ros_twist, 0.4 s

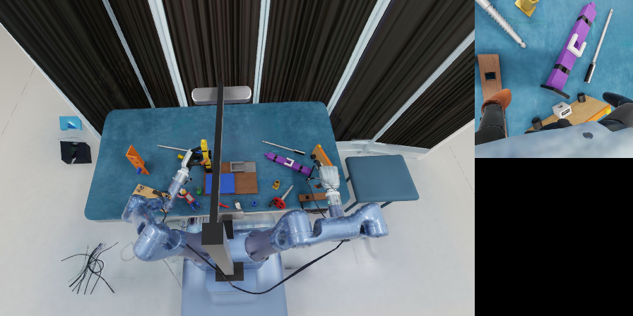R 322 -418 174, 46 28 -84, 88 1 48, 102, tips -1 74 136, -7 164 134, -13 79 74, -29 85 66, -47 88 59. L 457 104 163, 2 -96 27, 100 3 1, 36, tips -1 99 116, 14 133 135, 23 76 91, 36 82 76, 55 87 71. Camera -157 -29 1265, 47 -2 -88, -5 -100 -1

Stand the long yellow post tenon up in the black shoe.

right_twist: {linear: {x: 0.000, y: 0.000, z: 0.000}, angular: {x: 0.00, y: 0.00, z: 0.00}}
right_gripper: {position: 0.102}
right_thumb: {thumb_x: 0.000, thumb_y: 0.000, thumb_z: 0.000}
right_index: {index_x: 0.000, index_y: 0.000, index_z: 0.000}
right_middle: {middle_x: 0.000, middle_y: 0.000, middle_z: 0.000}
right_ring: {ring_x: 0.000, ring_y: 0.000, ring_z: 0.000}
right_little: {little_x: 0.000, little_y: 0.000, little_z: 0.000}
left_twist: {linear: {x: -0.001, y: 0.001, z: -0.019}, angular: {x: 0.00, y: 0.00, z: 0.00}}
left_gripper: {position: 0.000}
left_thumb: {thumb_x: 0.000, thumb_y: 0.000, thumb_z: 0.000}
left_index: {index_x: 0.000, index_y: 0.000, index_z: 0.000}
left_middle: {middle_x: 0.000, middle_y: 0.000, middle_z: 0.000}
left_ring: {ring_x: 0.000, ring_y: 0.000, ring_z: 0.000}
left_little: {little_x: 0.000, little_y: 0.000, little_z: 0.000}
